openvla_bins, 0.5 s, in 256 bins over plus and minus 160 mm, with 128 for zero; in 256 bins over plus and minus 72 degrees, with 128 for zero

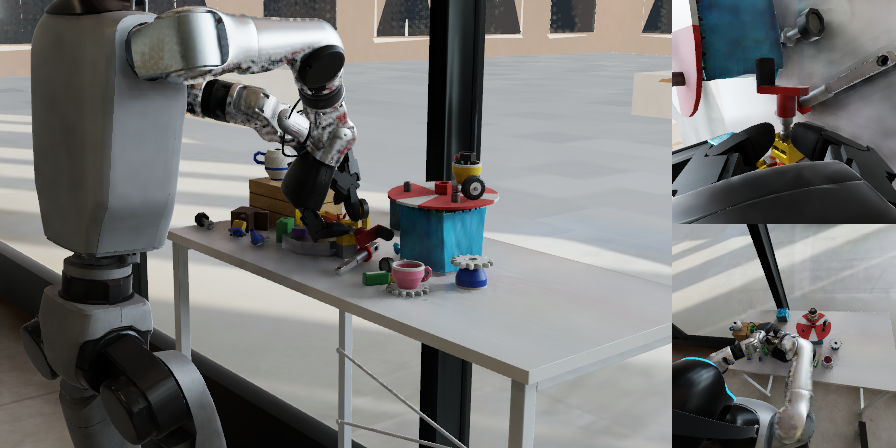R 17 -1 1412, 68 60 42, -60 78 -16, 13, tips -24 70 123, -23 88 116, -53 38 50. L -12 -35 1478, 13 98 -16, 86 -3 51, 21, tips 21 69 121, 22 94 123, 50 39 48. Camera 372, 1 -97 -22

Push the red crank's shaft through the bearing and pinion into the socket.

129 101 112 154 141 146 56 128 127 128 128 128 128 128 128 128 128 128 128 128 128 128 74 128 128 128 128 128 128 128 128 128
